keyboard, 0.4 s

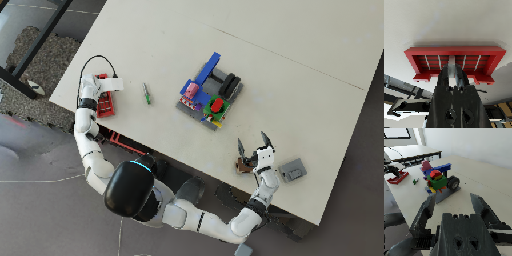R 204 1177 244, -29 20 93, 95 0 30, 79. L -373 1372 465, -2 100 7, 22 7 -97, 13. Camera 1398, 0 97 23, 100 0 0

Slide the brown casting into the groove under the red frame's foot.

R> d5 f19 s19 k3 l2 L> d2 r15 s1 l1 x13
